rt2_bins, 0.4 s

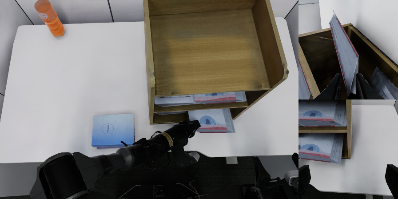R 101 -300 259, 86 7 -50, 6 -100 -2, 99. L 231 -110 130, 44 -72 -53, -12 53 -84, 18. Camera 46 31 957, 32 1 -95, -3 -100 -2

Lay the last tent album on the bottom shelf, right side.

0 128 128 128 128 128 128 0 129 131 90 140 139 130 181
